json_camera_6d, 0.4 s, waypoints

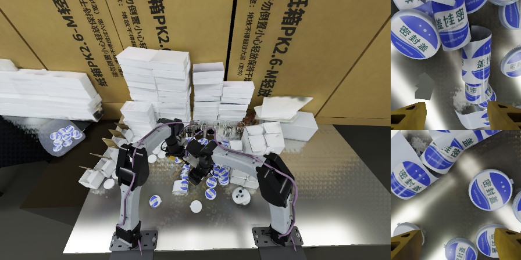R 16 236 786, -21 66 72, 62 -48 62, 64. L -91 162 850, 18 77 61, 91 11 -40, 54. Camera 826, -3 -66 -75
{"right": {"position": [0.016, 0.236, 0.786], "rotation": [-0.760, -0.573, 0.308, 0.616, -0.481, 0.624], "gripper": 0.064}, "left": {"position": [-0.091, 0.162, 0.850], "rotation": [0.375, -0.631, 0.679, 0.909, 0.105, -0.404], "gripper": 0.054}}

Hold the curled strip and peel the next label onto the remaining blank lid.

{"right": {"position": [-0.011, 0.240, 0.774], "rotation": [-0.891, -0.453, 0.004, 0.335, -0.653, 0.679], "gripper": 0.064}, "left": {"position": [-0.062, 0.162, 0.854], "rotation": [0.294, -0.612, 0.734, 0.938, 0.037, -0.345], "gripper": 0.053}}
